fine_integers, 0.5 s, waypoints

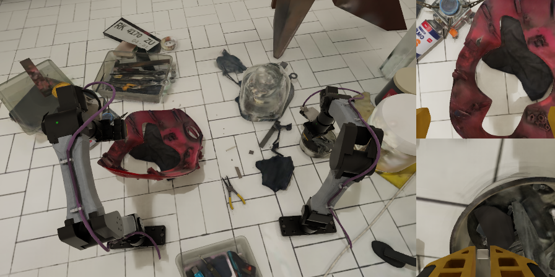R 338 -394 80, 6 3 -100, 28 -96 -1, 8. L 274 359 310, 46 1 -89, 3 -100 0, 93. Camera -164 49 984, 50 -2 -87, -7 -100 -2
33761,-39435,8044,-30855,-4385,-1002,757,27406,35918,30979,-30441,-485,-7490,9298

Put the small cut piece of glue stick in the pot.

35265,-40938,6444,-30512,-5456,-2576,224,27393,35915,30992,-30442,-486,-7497,9300
